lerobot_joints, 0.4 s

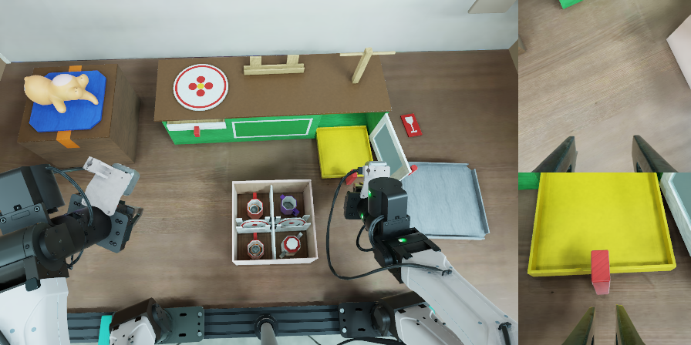R joints 10 65 18 2 9 9, 289 -221 74, 71 -3 -71, -4 -100 -1, 9. L joints 19 57 62 -72 20 39, 212 262 231, 46 -20 -87, -40 -92 0, 34. Camera 68 28 791, 35 -1 -94, -3 -100 0
{"right_j1.pos": 10.4, "right_j2.pos": 65.0, "right_j3.pos": 17.9, "right_j4.pos": 2.2, "right_j5.pos": 9.0, "right_j6.pos": 9.4, "right_grip.pos": 10, "left_j1.pos": 18.6, "left_j2.pos": 56.8, "left_j3.pos": 61.6, "left_j4.pos": -72.1, "left_j5.pos": 20.4, "left_j6.pos": 39.3, "left_grip.pos": 36}

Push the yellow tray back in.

{"right_j1.pos": 7.2, "right_j2.pos": 83.0, "right_j3.pos": 20.3, "right_j4.pos": 21.1, "right_j5.pos": 5.3, "right_j6.pos": 3.7, "right_grip.pos": 9, "left_j1.pos": 18.6, "left_j2.pos": 56.8, "left_j3.pos": 61.6, "left_j4.pos": -72.1, "left_j5.pos": 20.4, "left_j6.pos": 39.3, "left_grip.pos": 37}
